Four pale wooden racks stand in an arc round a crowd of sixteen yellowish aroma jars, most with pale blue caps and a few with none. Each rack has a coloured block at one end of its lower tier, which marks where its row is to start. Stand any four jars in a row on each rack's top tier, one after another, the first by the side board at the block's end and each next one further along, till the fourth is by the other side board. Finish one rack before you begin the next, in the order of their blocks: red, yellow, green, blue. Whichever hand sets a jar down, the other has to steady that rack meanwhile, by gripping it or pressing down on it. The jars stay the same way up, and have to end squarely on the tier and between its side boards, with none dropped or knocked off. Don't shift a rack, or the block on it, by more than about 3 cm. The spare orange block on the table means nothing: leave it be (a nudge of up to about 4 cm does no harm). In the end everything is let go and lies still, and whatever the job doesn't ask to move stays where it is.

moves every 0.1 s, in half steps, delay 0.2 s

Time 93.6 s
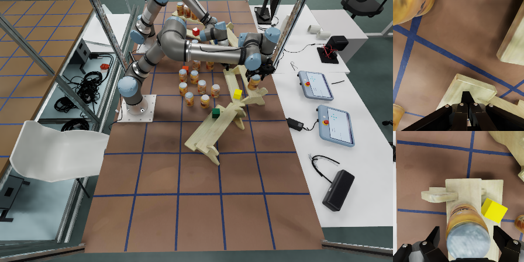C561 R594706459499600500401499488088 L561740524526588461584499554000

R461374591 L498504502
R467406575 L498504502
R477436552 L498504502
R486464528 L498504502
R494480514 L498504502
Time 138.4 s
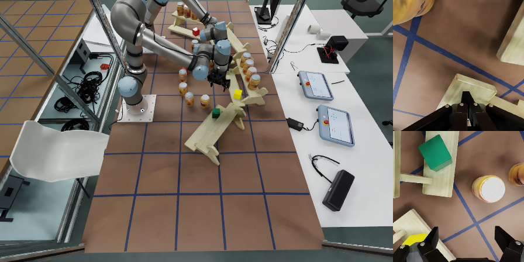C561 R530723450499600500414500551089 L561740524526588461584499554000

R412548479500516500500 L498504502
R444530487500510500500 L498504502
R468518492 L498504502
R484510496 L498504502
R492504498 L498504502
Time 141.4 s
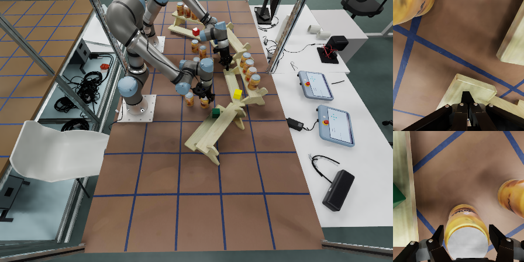C561 R514742446499600500419499559065 L561740524526588461584499554000

R506432486500500498460 L498504502
R508400474500500500460 L498504502
R509376460 L498504502
R511360448 L498504502
R513354438 L498504502
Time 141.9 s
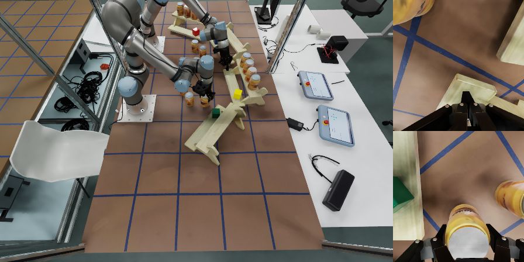C561 R514731443499600500419499559065 L561740524526588461584499554000

R515352430 L498504502
R517354424 L498504502
R517354418 L498504502
R517364420 L498504502
R517372420 L498504502
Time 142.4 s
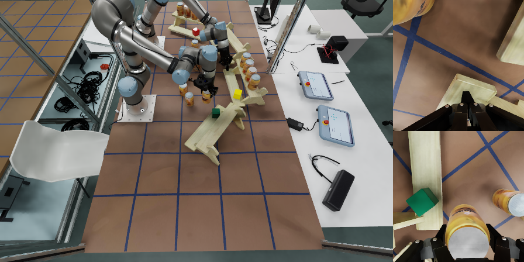C561 R517709433499600500419499559065 L561740524526588461584499554000

R511406440 L498504502
R507436460 L498504502
R504464478 L498504502
R504480490 L498504502
R502490494 L498504502
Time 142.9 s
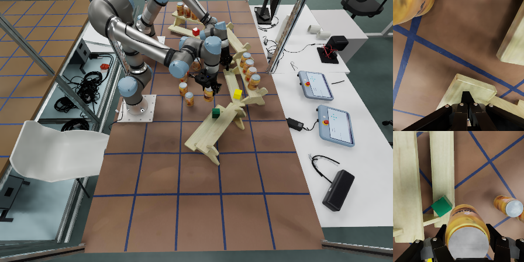C561 R518697425499600500419499559065 L561740524526588461584499554000

R502494498 L498504502
L498504502
L498504502
L498504502
L498504502
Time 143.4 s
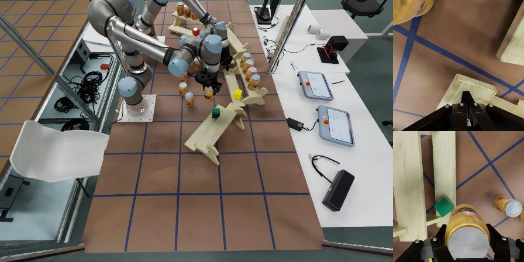C561 R518695424499600500419500559065 L561740524526588461584499554000

L498504502
L498504502
L498504502
L498504502
L498504502
L498504502
L498504502
L498488498
L498472496
L498438474498506502500
L501406452498510502500
L503390426496516502500
L503390410494520502500
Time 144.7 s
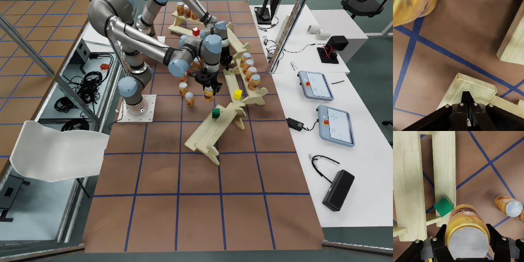C561 R518696424499600500419500559065 L561735522524589461585500553000

L501416426496516502500
L501442448496512500500
L500464470498506500500
L500478484
L500486492
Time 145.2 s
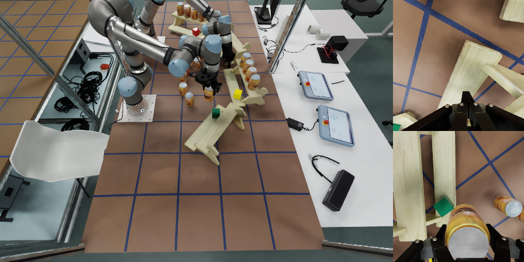C561 R518696424499600500419499559065 L561725513520588458588502547000

L500488494
L500492496
L500494498
hold
hold
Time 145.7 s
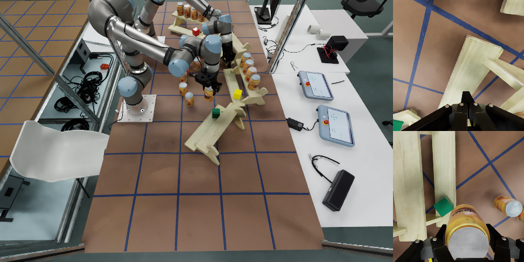C561 R518696424499600500419499559065 L561724512520588457589502546000

hold
L502504488500502500500
L503506452498508500500
L502512398496518502500
L496522336494528504500
L485532276492538504500
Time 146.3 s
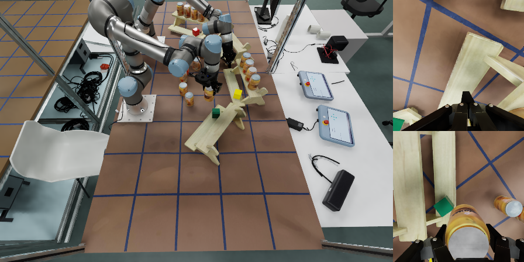C561 R518695424499600500419499559065 L561723508520588456589502545000

L464540229490546506500
L465536279492538504500
L442542261492540504500
L420546253492542506500
L431540305494534504500
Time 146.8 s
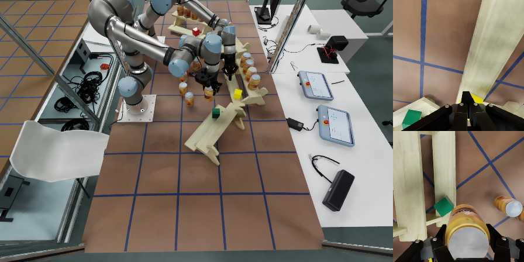C561 R518695424499600500419499559065 L558727475509586450596505526000

L413544295492536506500
L403544305492534504500
L399544320492532504500
L412538353494526504500
L436530401496518504500
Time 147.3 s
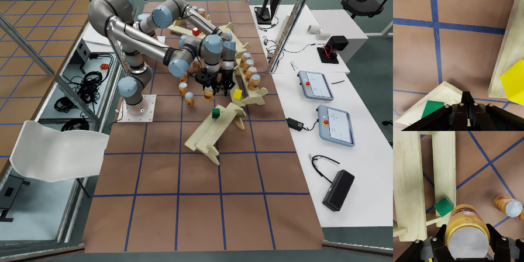C561 R518695424499600500419499559065 L544733441496584445599508506000

L461522443498510502500
L480514470
L490512486
L494510494
L496508498
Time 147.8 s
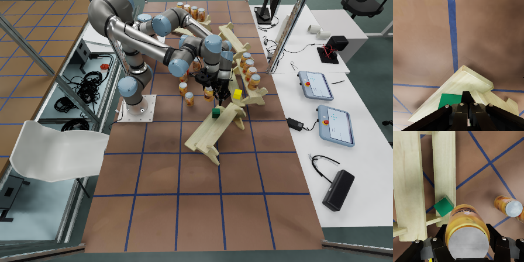C561 R518695424499600500419500559065 L538735431492583444600509500000

L498508500
L500504500
hold
hold
hold
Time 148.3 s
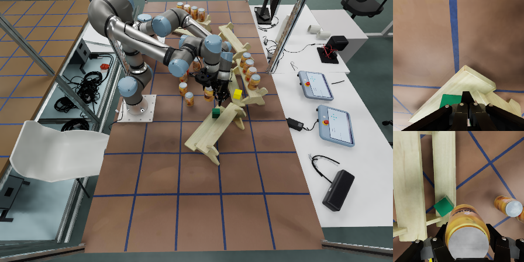C561 R518695424499600500419500559065 L538736431492583444600509500000

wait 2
L502502502
L502506502
L502510502
L502512502
L502516502
L502516502
L502514502
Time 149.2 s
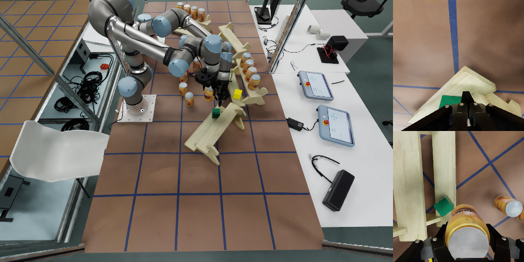C561 R518695424499600500419500559065 L538737431492583444600509500000

L502512502
L500512502
L500510502
L500510502
L500510502
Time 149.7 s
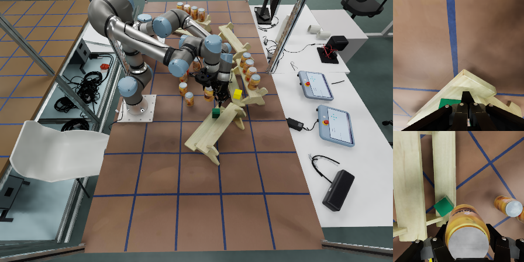C561 R518695424499600500419500559065 L538738431492583444600509500000

L500510502
L500510500
L500510500
L500510500
L500508500
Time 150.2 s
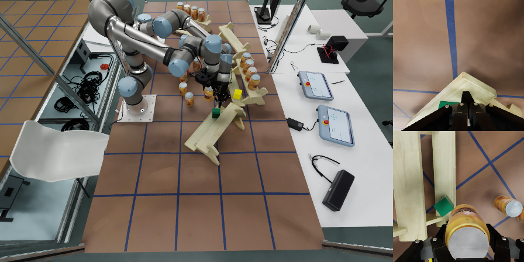C561 R518695424499600500419500559065 L539740431492583444600509500000

L500506500
L500506502
L500506502
L500506502
L500506502
L500506502
L500506502
L500506502
R520504490 L500506502
R569512461 L498506502
R633530422 L498506502
R686550389 L498506502
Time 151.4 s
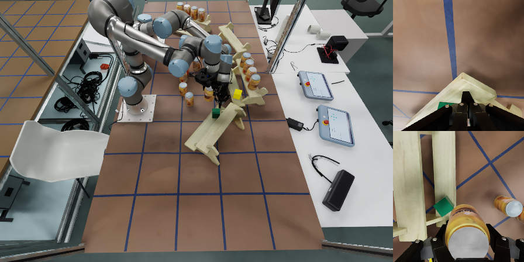C561 R519696424499600500419499559065 L539740431492583444600509499000

R706570373 L498506502
R662560398 L498506502
R629556418 L498506504
R579538447 L498506504
R548524467 L498506502
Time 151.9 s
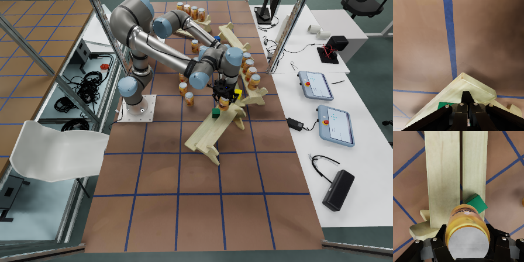C561 R545704408499600500419499559065 L539740431492583444600509499000

R526512482 L498506504
R514506490 L498506504
R508502496 L498506504
R504500498 L498506504
L498506504
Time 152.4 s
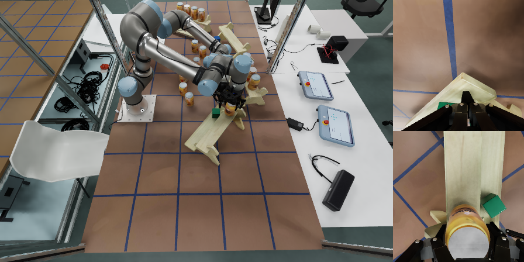C561 R550707404499600500419499559065 L539740431492582444600509499000

L498506504
L498506504
L498506504
R498502502 L498506504
R498504502 L498506504
R498506502 L498506504
R498506502 L498506504
R500508502 L498506504
R500508502 L498506504
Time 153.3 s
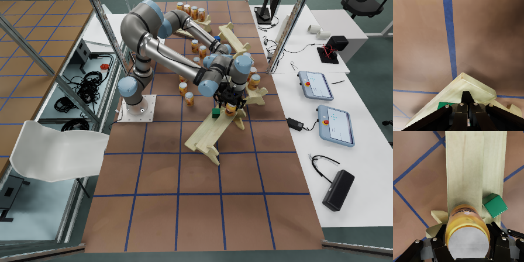C561 R551707404499600500419500559065 L539740431492582444600509499000

R500510502 L498506504
R498510502 L498506504
R498510502 L498506504
R498510502 L498506504
R498508502 L498506504
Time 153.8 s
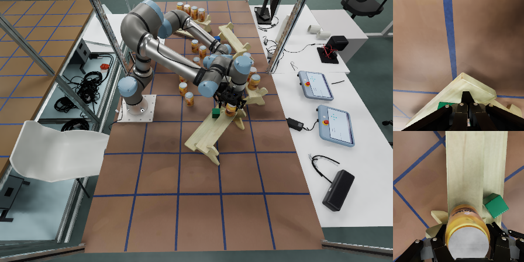C561 R551708404500600500419500559065 L539740431492582444600509499000

R498508502 L498506504
R498508502 L498506504
R498508502 L498506504
R500508502 L498506504
R500508502 L498506504
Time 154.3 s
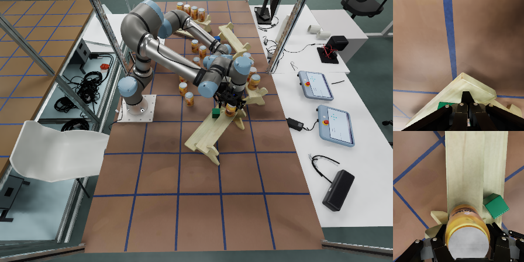C561 R551708404500600500419500559065 L539740431492582444600509499000

R500506502 L498506504
R500500500 L498506504
L498506504
R500498500 L498506504
R498496500 L498506504
R498494500 L498506504
R498494500 L498506504
R498494500500500500524 L498506504
R500492500500500500524 L498506504
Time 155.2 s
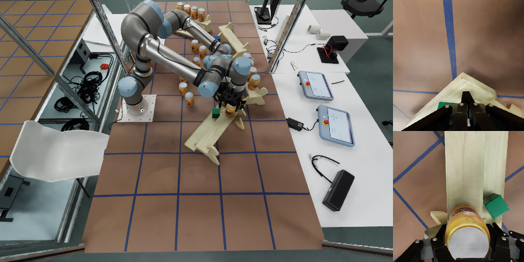C561 R551709404499600500419500559065 L539740431492582444600509499000

R498476498500500500524 L498506504
R496458494500500500524 L498506504
R480422474500498498517 L498506504
R463390455 L498506504
R443374433500496498500 L498506504
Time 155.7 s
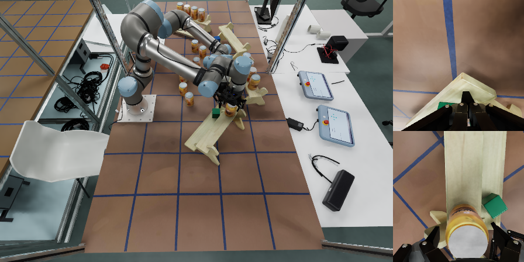C561 R550706404499600500419499559089 L539740431492582444600509499000

R429364415 L498506504
R421372409500494500500 L498506504
R419382405500494500500 L498506504
R437414429 L498506504
R457442451 L498506504
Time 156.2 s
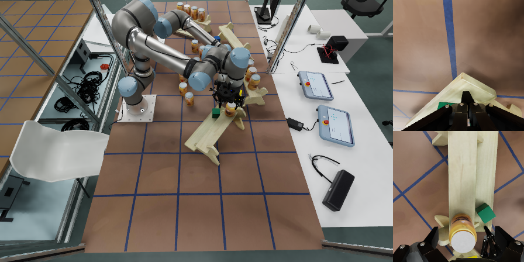C561 R540686392499600500418499557089 L539740431492582444600509499000

R476466472 L498506504
R488482486 L498506504
R494490492 L498506504
R498492496 L498506504
R500494498 L498506504
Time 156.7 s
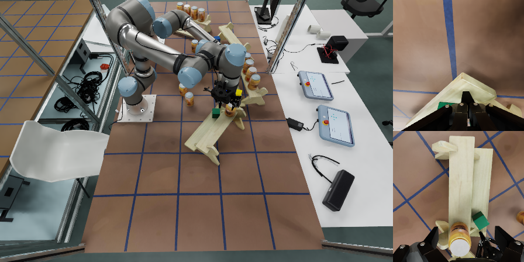C561 R536681387499600500417499556089 L539740431492582444600509499000

L498506504
L498506504
L498506504
L498506504
L498506504
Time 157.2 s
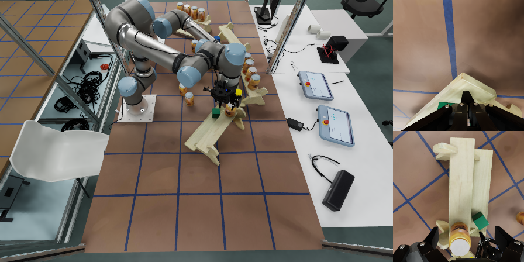C561 R535680387500600500417500556089 L539740431492582444600509499000

R498508508 L498506504
R492520528 L498506504
R481542560500498500500 L498506504
R465568599 L498506504
R446594635500494500500 L498506504
R424618665500494500500 L498506504
R399638690500492500500 L498506504
R414612651500494500500 L498506504
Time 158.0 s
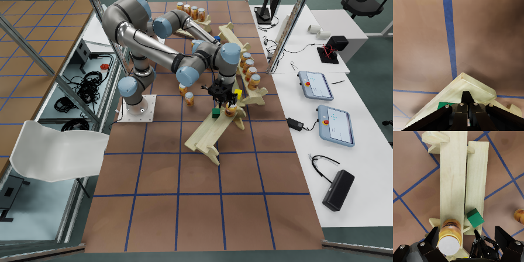C561 R531689400500600500416500555089 L539740431492582444600509499000

R394620660500494500500 L498506504
R376628662500492500500 L498506504
R351642674500492500500 L498506504
R376614636500494500500 L498506504
R366614632500494500500 L498506504
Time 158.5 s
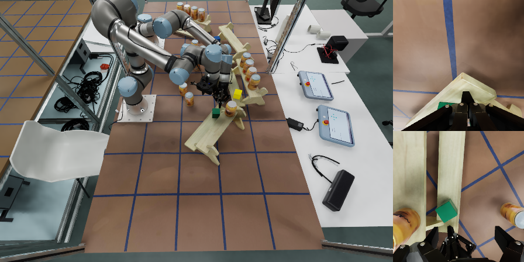C561 R516708425500600500414500552089 L539740431492582444600509499000

R362610622 L498506504
R358608616498494500500 L498506504
R366598602 L498506504
R391576578 L498506504
R425550549 L498506504
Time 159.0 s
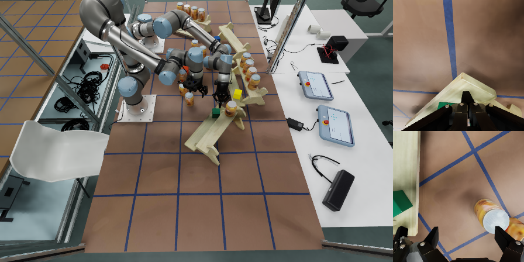C561 R495725445500600500413500549089 L539740431492582444600509499000

R454530529 L498506504
R476516514 L498506504
R488510506 L498506504
R494506502 L498506504
R496504500 L498506504
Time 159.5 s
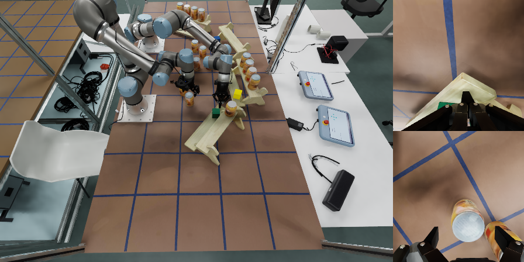C561 R486731451500600500412500548089 L539740431492582444600509499000

R496502500 L498506504
L498506504
L498506504
L498506504
L498506504
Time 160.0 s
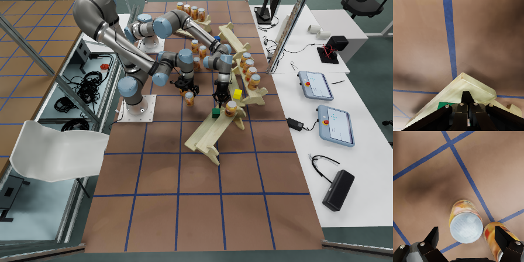C561 R486732451500600500412500548089 L539740431492582444600509499000

R502522500 L498506504
R500564500 L498506504
R498586500 L498506504
R498576500 L498506504
R496554500 L498506504
R498530500 L498506504
R498516500 L498506504
R500508500 L498506504
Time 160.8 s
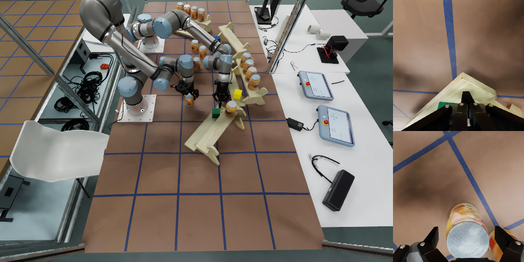C561 R486741451500600500412500548089 L539740431492582444600509499000

L498506504
L498506504
L498506504
L498506504
L498506504
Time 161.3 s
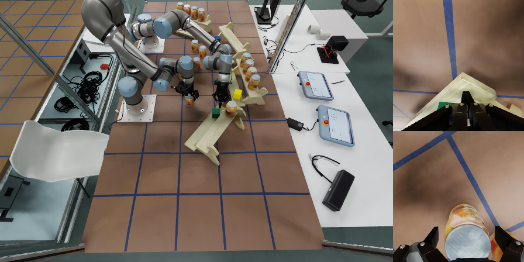C561 R485742451500600500412500548089 L539740431492582444600509499000

L498506504
R500498500502500500460 L498506504
R500496500502500500460 L498506504
R500494500502500500460 L498506504
R500492500 L498506504
R502478498500500500460 L498506504
R504468494500500500460 L498506504
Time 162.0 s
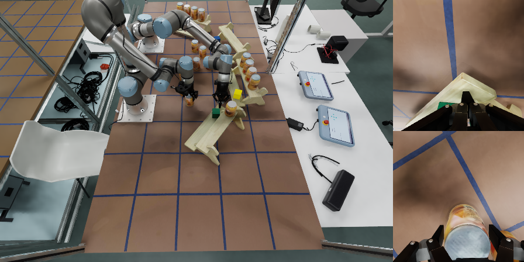C561 R485742451500600500412500548065 L539740431492582444600509499000

R514432478498500500460 L498506504
R521402460498502500460 L498506504
R533382437 L498506504
R541370419500504500490 L498506504
R547370405 L498506504
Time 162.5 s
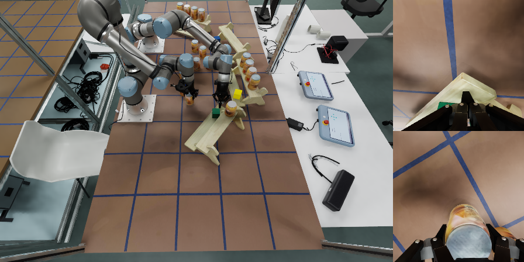C561 R487733448500600500413500548065 L539740431492582444600509499000

R550372395500506500490 L498506504
R554378387 L498506504
R558382381500506500490 L498506504
R556392383500506500490 L498506504
R554402387500506500490 L498506504
